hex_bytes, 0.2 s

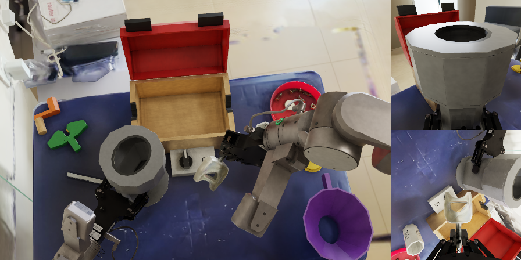R 57 747 245, -46 87 17, -80 -49 35, 9. L -122 859 226, 52 18 83, 85 -1 -53, 54. Camera 988, 0 93 36, 100 0 0

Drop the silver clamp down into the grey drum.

84990378979776D653FFF800800800800800800744
